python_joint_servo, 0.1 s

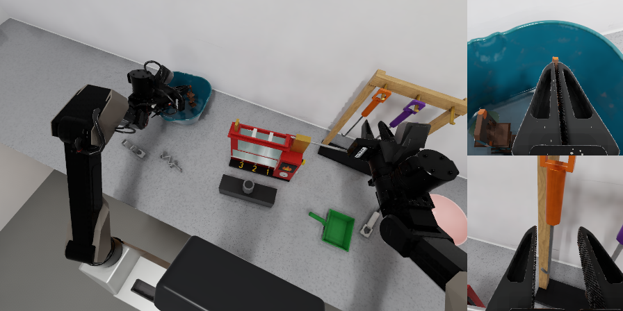R joints 18 107 -67 -39 -2 -3, 520 -174 292, 94 31 -15, 31 -95 -1, 33. L joints 12 128 -64 -48 -30 6, 551 386 123, 91 -26 -33, -28 -96 -2, 4. Camera 128 4 727, 38 18 -91, 42 -91 0
right.servo_j([0.313, 1.867, -1.177, -0.686, -0.041, -0.058])
right.gripper.move(0.033)
left.servo_j([0.206, 2.228, -1.115, -0.843, -0.517, 0.110])
left.gripper.move(0.004)

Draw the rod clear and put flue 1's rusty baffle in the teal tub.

right.gripper.move(0.034)
left.servo_j([0.212, 2.253, -1.110, -0.865, -0.518, 0.101])
left.gripper.move(0.000)
